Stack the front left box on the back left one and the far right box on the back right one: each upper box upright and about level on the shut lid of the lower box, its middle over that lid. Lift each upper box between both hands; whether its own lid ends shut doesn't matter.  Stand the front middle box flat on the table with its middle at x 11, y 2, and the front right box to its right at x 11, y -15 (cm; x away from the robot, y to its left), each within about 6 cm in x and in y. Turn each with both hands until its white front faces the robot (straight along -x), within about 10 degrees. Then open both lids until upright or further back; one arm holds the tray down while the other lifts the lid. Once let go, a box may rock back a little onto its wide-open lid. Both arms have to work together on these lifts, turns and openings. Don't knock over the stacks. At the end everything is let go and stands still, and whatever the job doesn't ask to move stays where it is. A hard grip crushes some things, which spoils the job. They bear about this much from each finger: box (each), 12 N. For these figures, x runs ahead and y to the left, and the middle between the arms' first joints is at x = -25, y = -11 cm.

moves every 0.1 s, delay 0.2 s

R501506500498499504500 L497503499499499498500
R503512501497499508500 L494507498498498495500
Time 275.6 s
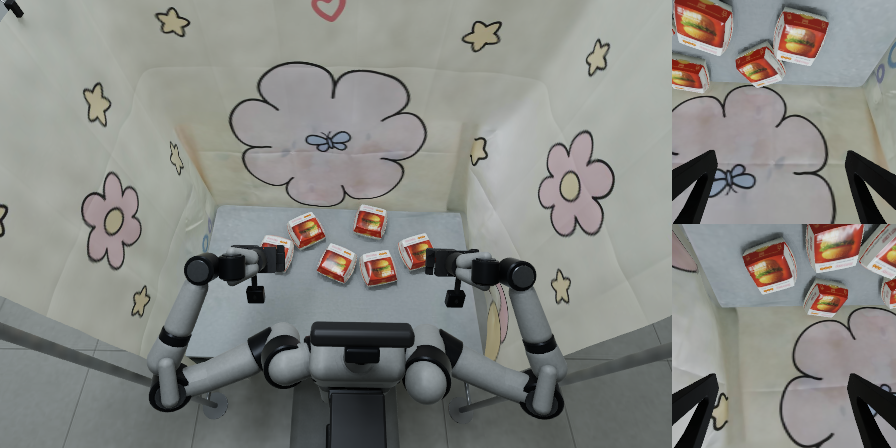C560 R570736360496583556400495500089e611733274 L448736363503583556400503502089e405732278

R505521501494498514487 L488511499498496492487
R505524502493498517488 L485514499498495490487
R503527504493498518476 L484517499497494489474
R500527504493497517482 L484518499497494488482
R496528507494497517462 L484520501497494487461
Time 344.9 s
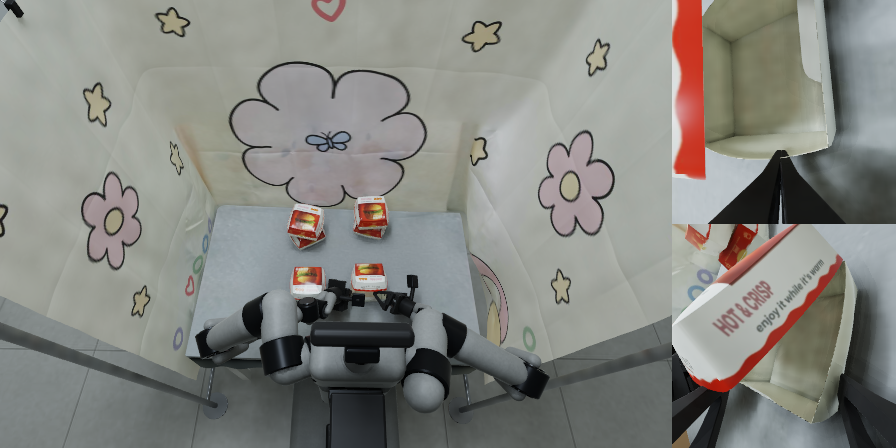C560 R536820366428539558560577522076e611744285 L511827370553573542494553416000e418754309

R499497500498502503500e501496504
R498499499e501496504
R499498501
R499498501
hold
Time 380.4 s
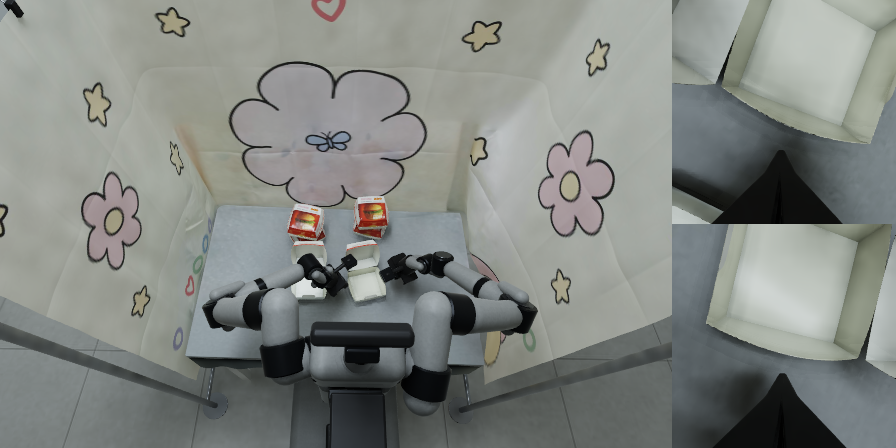C560 R545824381456590498456481588000e606728319 L505824372543590506554480418000e423746327

R491507495 L509503503
R490504496 L511500502
R491503497 L510499501
R490503496 L508499502
R492502496 L506499503
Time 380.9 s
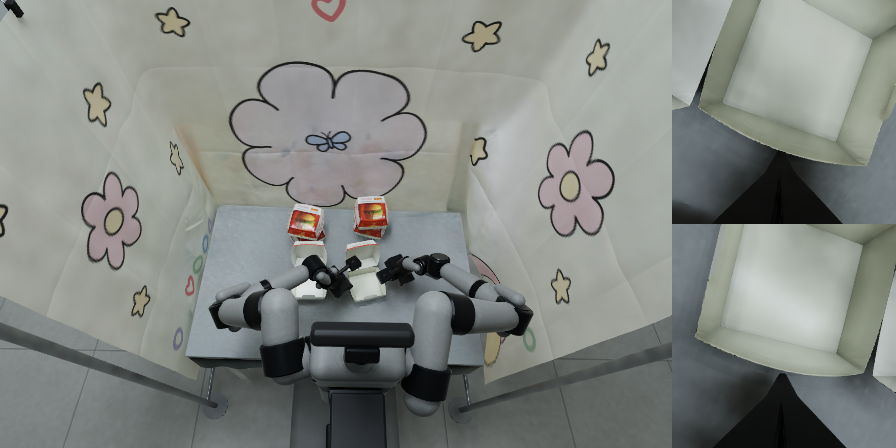C560 R543826381456590497456481588000e605731319 L509826372544590505553479418000e426749327

R493502496 L505498502
R493501496 L505497502
R493501496 L505497502
R493501496 L504496502
R493500496 L505496502
R495500494499503501500 L503496506501505499500
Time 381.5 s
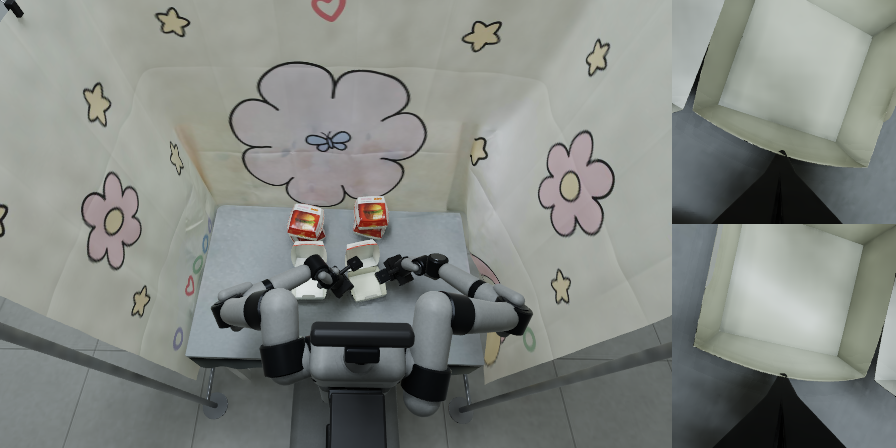C560 R542826381457590498456481588000e605731319 L509827372543590504553479418000e427749328

R495500491498505501500 L502497509502509500500
R495501490498505502500 L503496510503510500500e502492509
R496501492499506502500 L506495505501509498500
R497501493499507501500 L506497502499509498500
R497500492498506501500 L507496503500510498500
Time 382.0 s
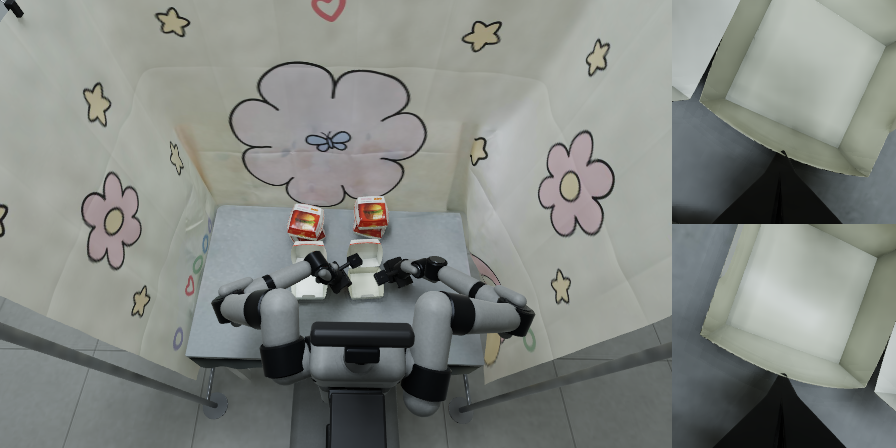C560 R542826379457590499462483591000e605731318 L507827376541591503546482413000e428747331

R497500493498505502500 L507496503500509498500
R497500496499503502500 L506496501499505498500
R497501498 L506497498499502498500
R497500499 L506498496499502498500
R497500500 L506498496499502498500
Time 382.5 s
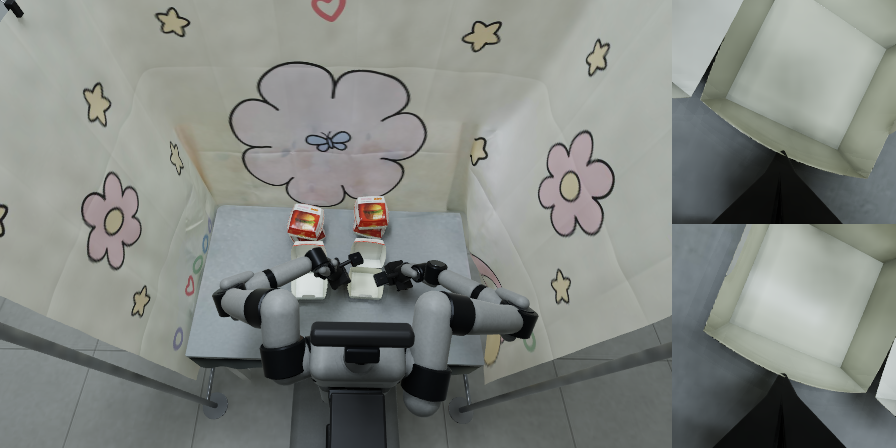C560 R542826376456590500469485594000e606730316 L507827378541591499537482409000e428743334

R497500500 L506498496499502498500
R497500499 L506498496
R497500500 L506499496
R497500500 L506499496
R497500499 L505499497
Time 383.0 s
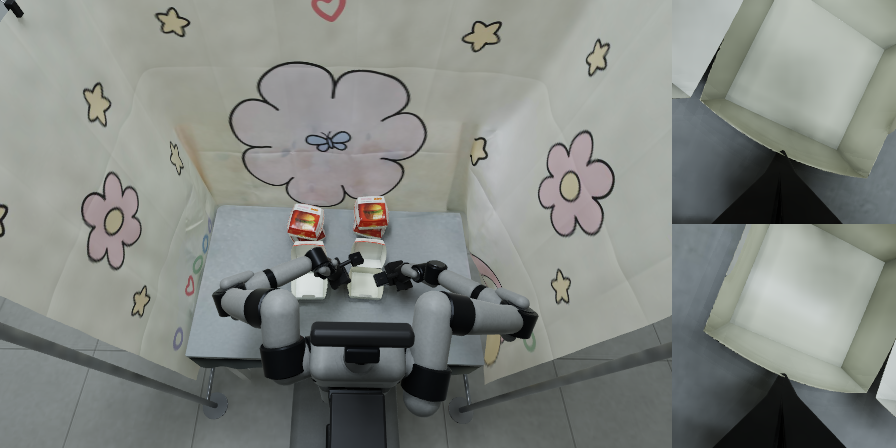C560 R542826376456590500469485594000e606730316 L507827378542591499536482409000e428743334

R501499500 L502498497
R504499500 L499498497
R508497500 L493496497
R512495501 L488494498
R515489502 L486488499
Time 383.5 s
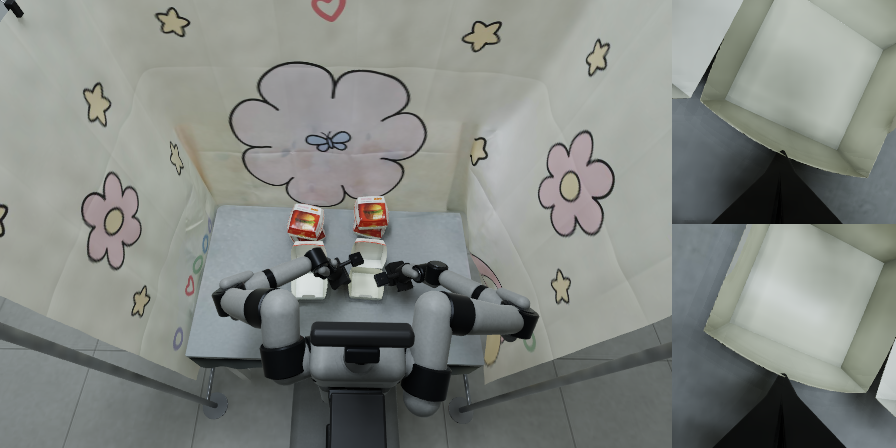C560 R542826376455590500469485594000e607729316 L508826377543590498535481408000e428743334

R517483504 L483485498
R516470505 L484472499
R514461505 L486462500
R516456505501498496540 L485455499501499501540
R518457504501496494540 L482452498502499501540e480475490
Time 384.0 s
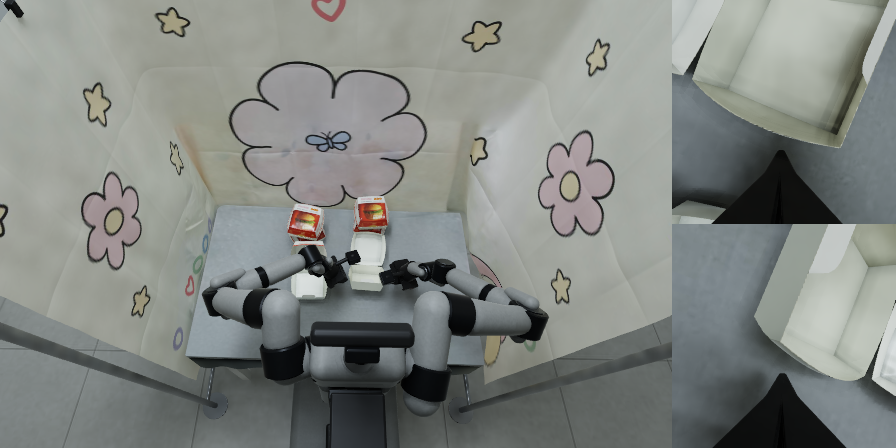C560 R545817375453588500469484594000e609722313 L505817375545589497533480408000e423736332

R518461505501500497540e507474487 L472458492501498502540e477472483
R516465505500505500540e507477486 L464465489499497503540
R514484502499504499540 L471483492499497504540
R512498499499502498533 L484494501500498503533
R508500502500501498517 L495500500500499501517
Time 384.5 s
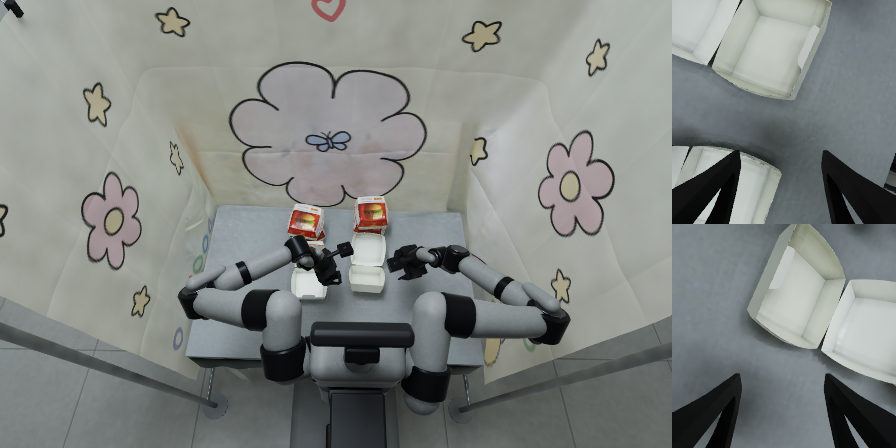C560 R549797377454589501469482593065e612709309 L497796372545589497534480408064e414724327

R507501502500501498506 L496500499500500501506
R507501502 L496500500
R506500503 L495500500
R506500502 L497500499
R505501501 L497500500
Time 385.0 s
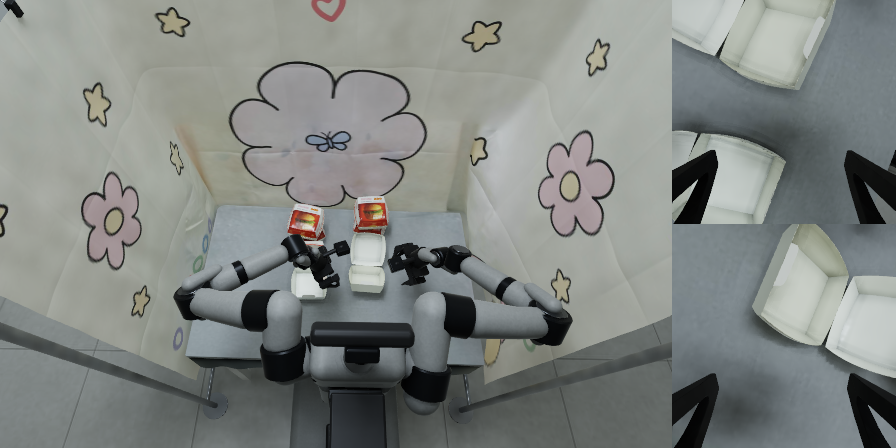C560 R549797376454589501469483594089e612708308 L496795372545590498534481408088e413722326

R503501500 L498500501
L498500501
hold
hold
hold
hold
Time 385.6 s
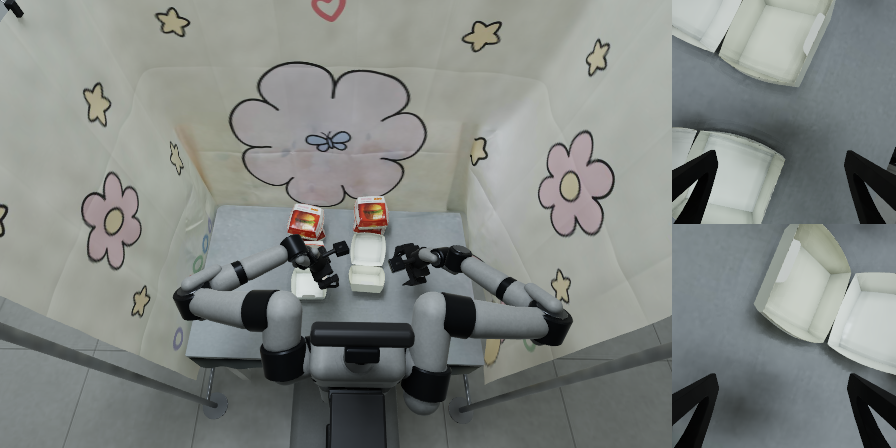C560 R550797376455589501469484594089e612708308 L495795372544590498535481408088e413722326

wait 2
R497497510500500501460 L505502503501504502460
R494494519501500501460 L510503506501508503460
R488488529502499502460 L519503509502513503460
R483485531501499504460 L521506509502515505460
R487489524501500503462 L516503507502510504461
R487490523501499503478 L517501508502511504477
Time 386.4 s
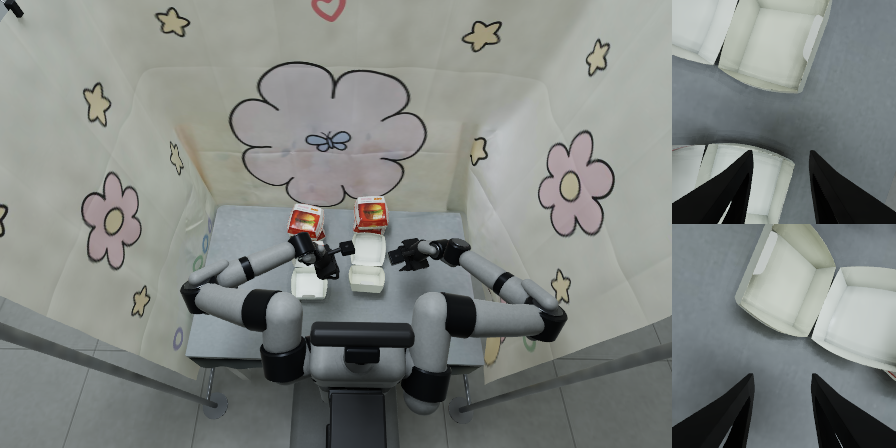C560 R550795384455589501469483594031e611711311 L498796375539592494523484404031e417722331

R486488528 L517505510502514505500
R489489523 L515503508502511503500
R485488521501499503500e494515511 L519500508502512503500
R485489526501500502500e491520514 L520504511502515506500
R482491530 L526502515502517507500
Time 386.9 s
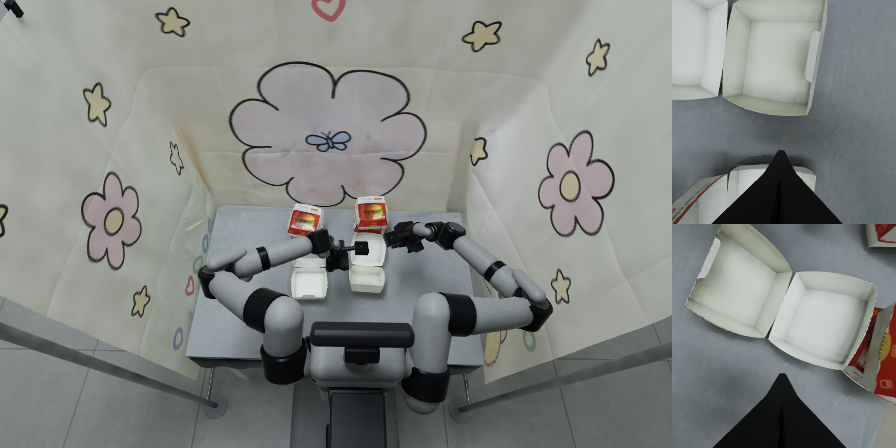C560 R546790396453588502469481593000e608717319 L505798379531595490505488401000e426721340

R480494526502499501500 L531497516502518507500
R477496524 L531508510502511505500
R473495522 L532520502501504501500
R475497516 L525523495
R479499512 L516529495
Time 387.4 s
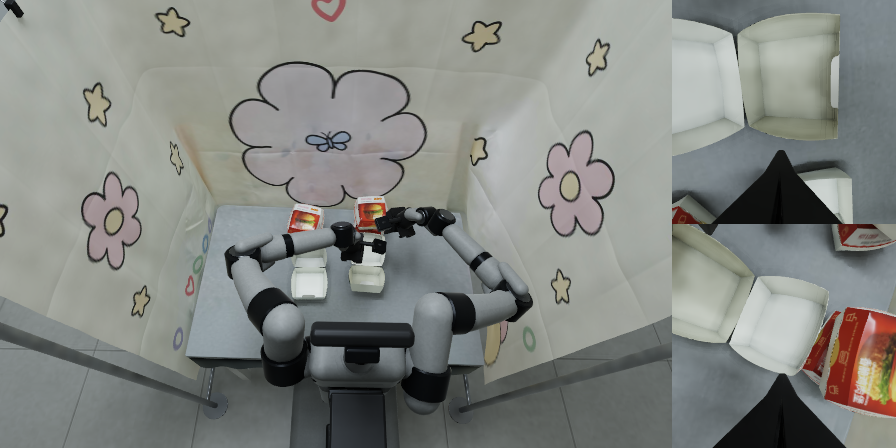C560 R539788409453588504470480593000e602725327 L517800385518598488485491402000e441718349

R482500511 L513534498
R488499508 L510527497
R488498505 L509523493
R491499504 L508522497
R493500503 L505523497e506519497
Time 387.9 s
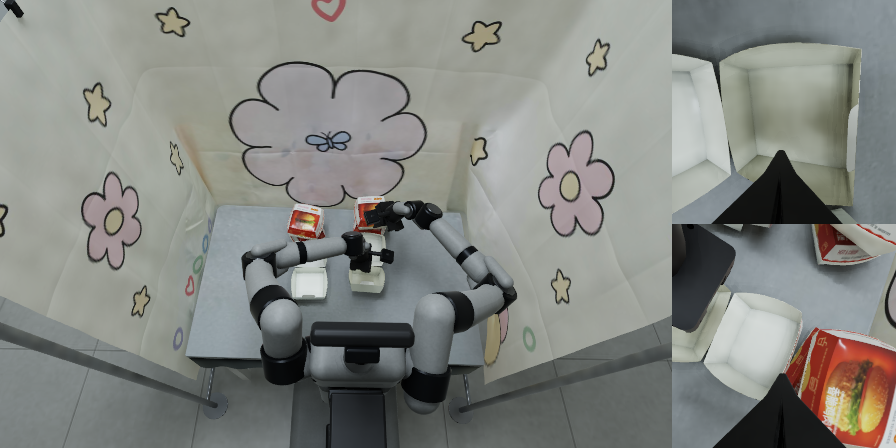C560 R531788415452588504470479593000e597729332 L523813383518597486485489402000e448728350

R493499502 L504522494e505518496
R495499502 L504518494
R495499502 L505515496
R496499501 L505513497
R496499501 L504514497
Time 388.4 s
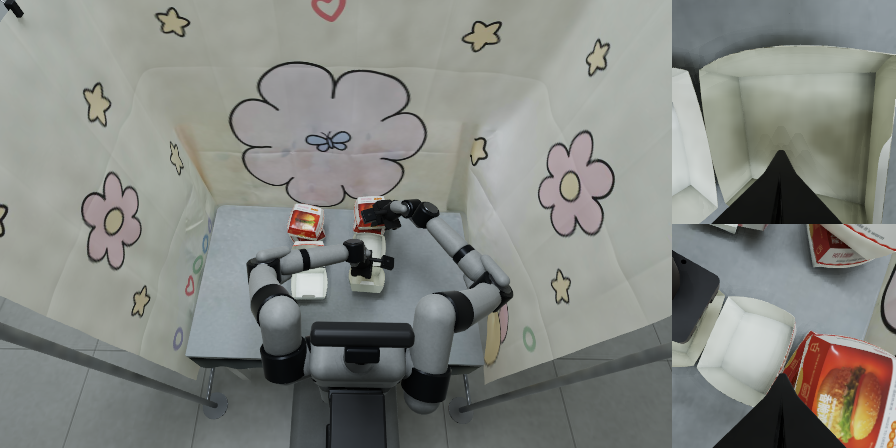C560 R529788416452588504470479593000e595730334 L524822381518597486485489402000e450734349

R497499501e499505500 L503513496504501500500
R497499500e499505500 L502512494506500500500
R497499500 L502510494508499499500
R495500498 L502508495508499498500
R497499500 L499509495507499499500
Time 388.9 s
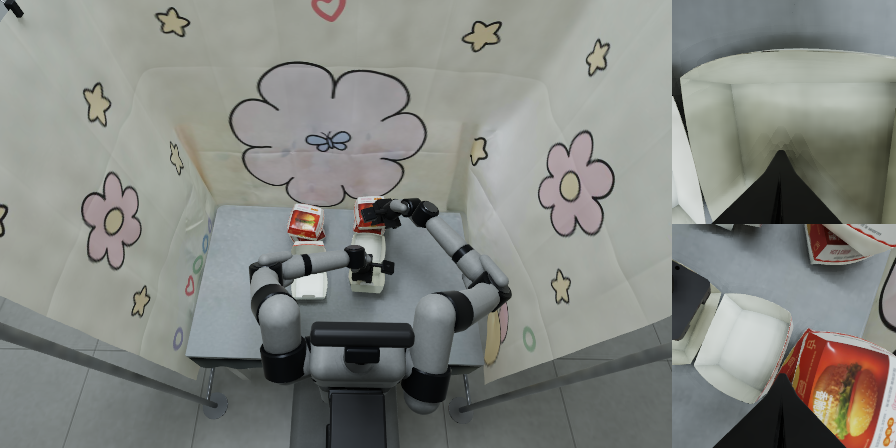C560 R529788417453588505470479593000e595731334 L525827380519598492486494401000e451738348

R497499500 L498509496506499500500
R498500499 L500508496505500500500
L500507497504500500500
L500506498503500500500
L500504498
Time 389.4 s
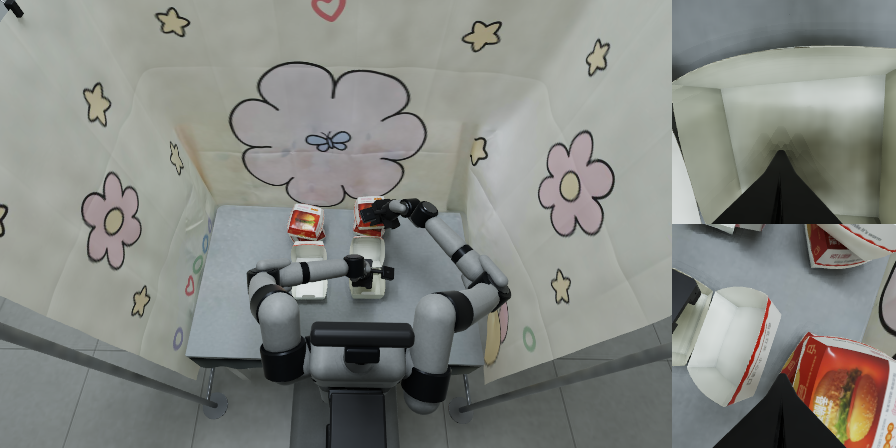C560 R528788416452588505470479593000e595731334 L525830379520598501487504401000e449742345

L500502498
hold
hold
hold
hold
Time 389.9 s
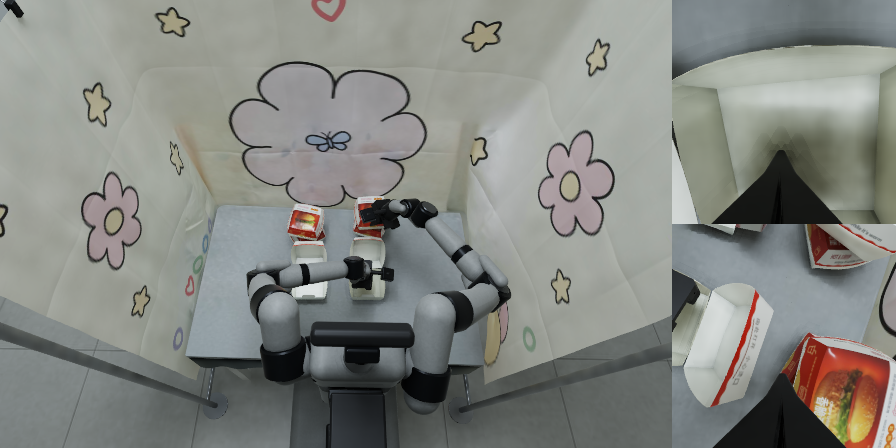C560 R528788416452588504470479593000e595731334 L525831379520598502488505401000e449743345

hold
hold
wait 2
R500507501
R499514501
R499525501 L500501500
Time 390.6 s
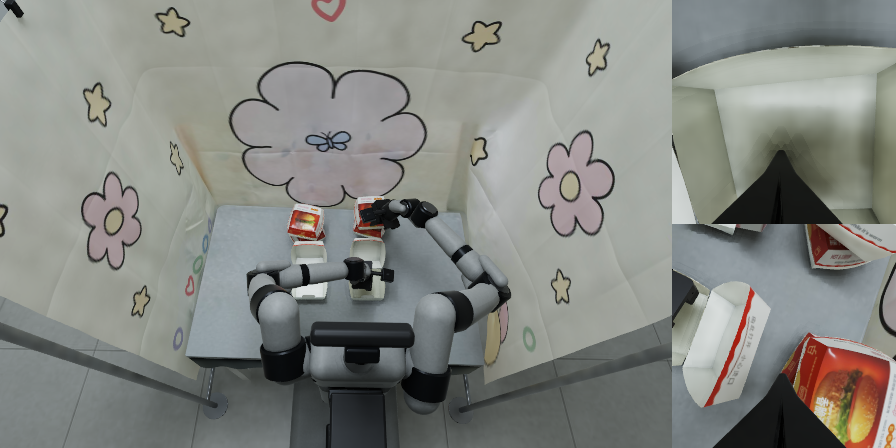C560 R528789416452588504470479593000e594731334 L525831378520598503487506401000e449743345

R499531503
R498532502 L500501500
R497530500 L500502501
R498523497 L500502501
R498519494
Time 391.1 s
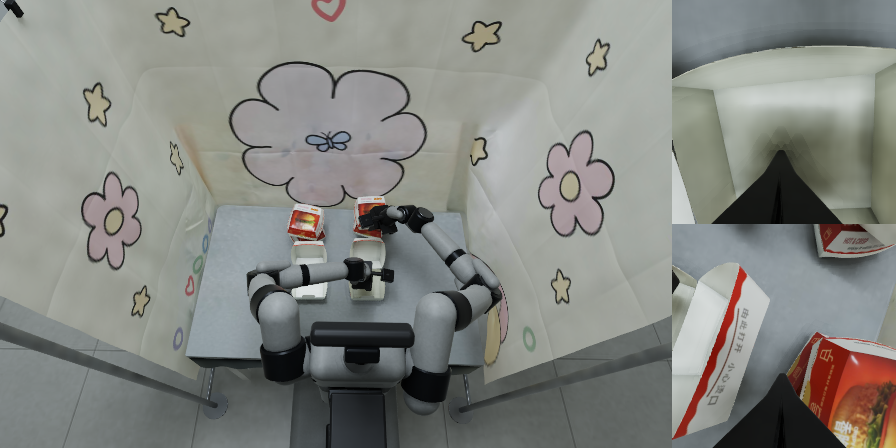C560 R528800418452588505470479593000e591737335 L525831378520598503487506401000e449743345

R499511493e501509495
R500506492e503507494
R499500492
R503497494
R503495494
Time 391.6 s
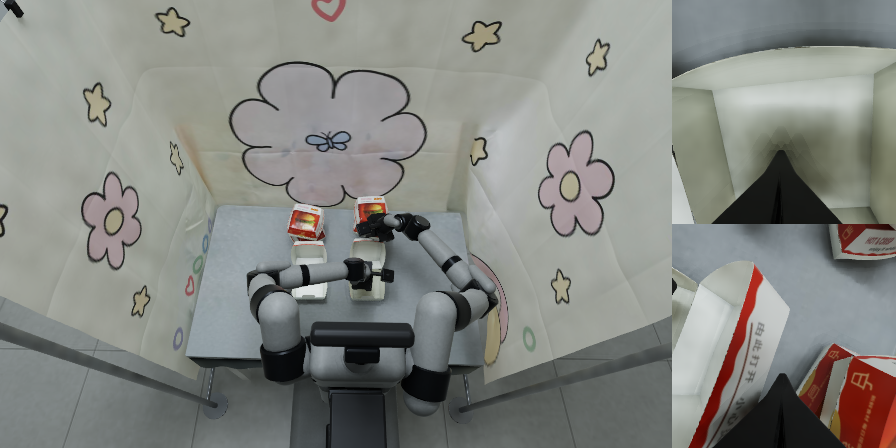C560 R526807414451587504469478593000e591741333 L525831378520598503487506401000e449743345

R501495493
R501496493
R501496493
R501496492
R500497492
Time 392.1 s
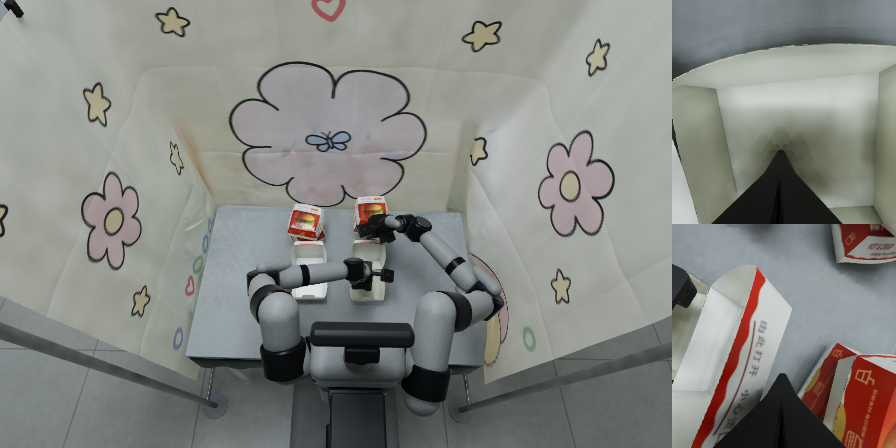C560 R526804411452587504469478593000e593740331 L525831378520598503487506401000e449743345

R500497493
R501498493
R501498494
R501499495
R501499495
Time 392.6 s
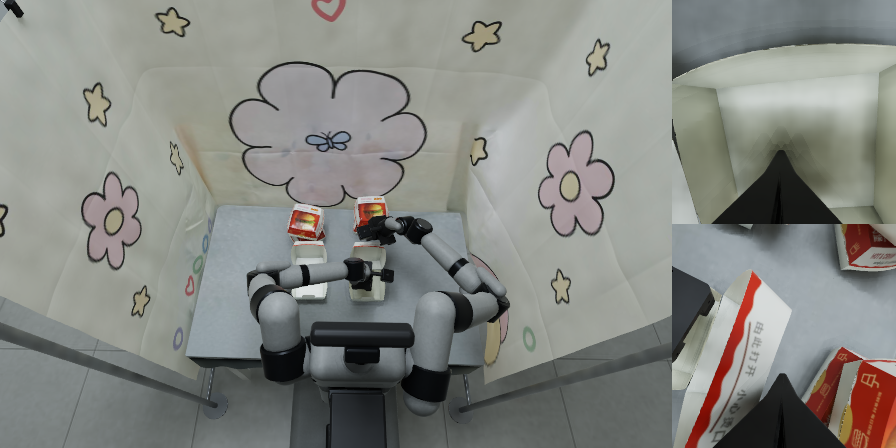C560 R526801408452587504469478593000e596738329 L525831378520598503487506401000e449743345

R501498495
R501499497
hold
hold
hold
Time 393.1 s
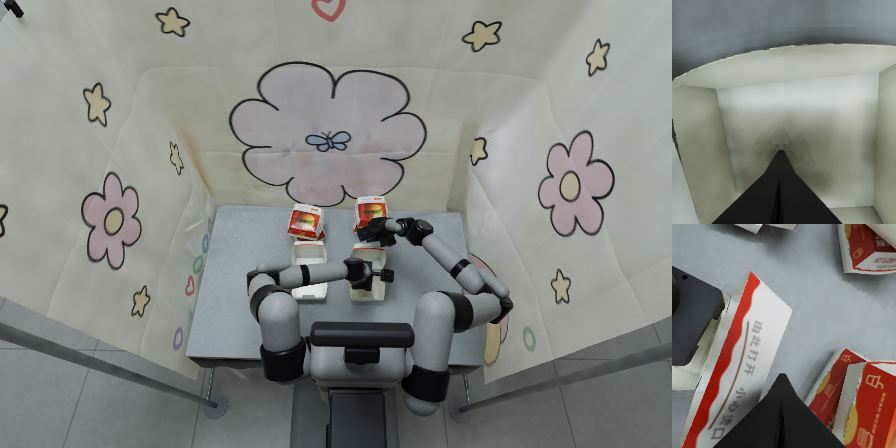C560 R526800406452587504469479593000e597737328 L525831378520598503487506401000e449743345

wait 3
R500499502 L500497499
R500498503 L500494499
R500496505 L500488498
R502495506 L500484496
R502493506 L500482496
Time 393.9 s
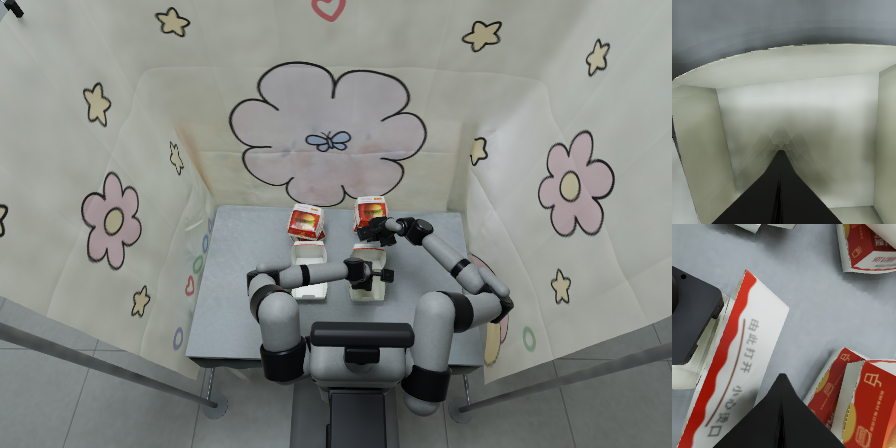C560 R526800407452588505470478593000e597736329 L525831378520598503487506401000e448743345

R503491506 L499482494
R505487506 L497479492
R506486505 L496476491
R511481504 L493470489
R515477502 L490465487
